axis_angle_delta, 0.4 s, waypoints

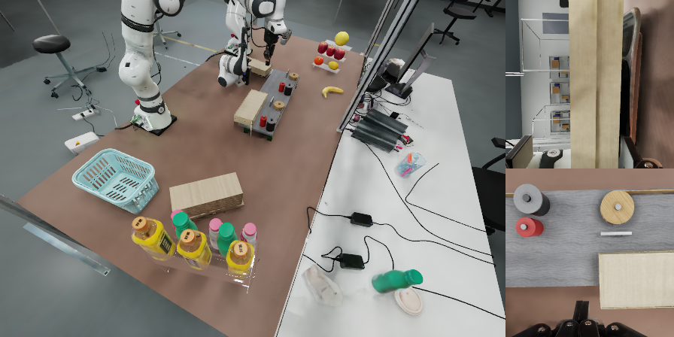R 453 -45 292, -1 0 -100, 10 -100 0, 0. L 211 234 81, 6 99 -12, 0 -12 -99, 82. Camera 857 -1146 874, -21 55 -81, 89 44 7

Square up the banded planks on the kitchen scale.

right position: 0.0 0.0 0.0; rotation: 0.85 -0.48 -0.21 0.1
left position: 0.0 -0.4 2.0; rotation: 0.38 0.45 0.81 0.2; gripper: 8.2
